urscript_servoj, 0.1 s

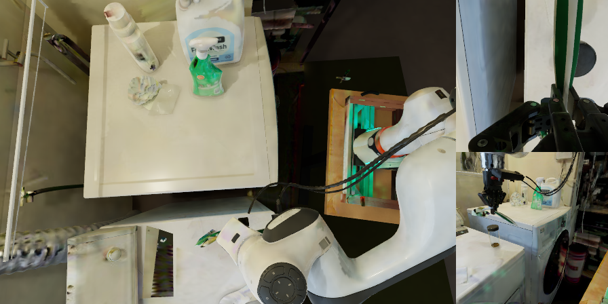R joints 29 15 9 -99 -7 121 27, 539 392 165, 9 3 -100, -23 97 1, 12. Camera 598 254 836, 2 -17 -99, -99 -13 0
servoj([0.4976, 0.2613, 0.1573, -1.7249, -0.1230, 2.1180, 0.4722])
rq_move(221)

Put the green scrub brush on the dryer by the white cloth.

servoj([0.6040, 0.4454, 0.1758, -1.4797, -0.1853, 2.0049, 0.6318])
rq_move(255)
